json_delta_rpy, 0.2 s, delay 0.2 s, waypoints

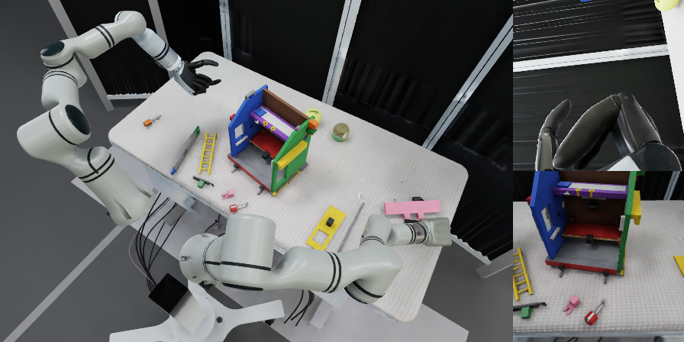R 511 -509 33, 61 47 -64, 61 -79 0, 76, tips -21 81 126, -32 145 136, -29 87 77, -41 86 60, -60 81 54. L 518 271 235, 87 -49 7, 12 7 -99, 70, tips 22 82 126, 42 139 142, 36 84 80, 48 85 63, 64 81 53. Camera -136 -338 976, 46 31 -83, 57 -82 0

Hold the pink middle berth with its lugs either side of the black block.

{"right": {"position": {"x": 8.6, "y": 6.9, "z": -7.7}, "rotation": {"roll": -0.1, "pitch": -0.2, "yaw": 0.1}, "grip": 0.79, "thumb": {"thumb_x": 0.1, "thumb_y": 0.7, "thumb_z": -0.5}, "index": {"index_x": -0.1, "index_y": -0.8, "index_z": 0.1}, "middle": {"middle_x": 0.1, "middle_y": 0.0, "middle_z": -0.1}}, "left": {"position": {"x": -0.3, "y": 0.1, "z": 0.5}, "rotation": {"roll": 0.0, "pitch": 0.1, "yaw": 0.0}, "grip": 0.73, "thumb": {"thumb_x": -0.3, "thumb_y": 1.2, "thumb_z": -1.0}, "index": {"index_x": 0.0, "index_y": -0.9, "index_z": 0.0}, "little": {"little_x": 0.0, "little_y": 0.0, "little_z": 0.1}}}
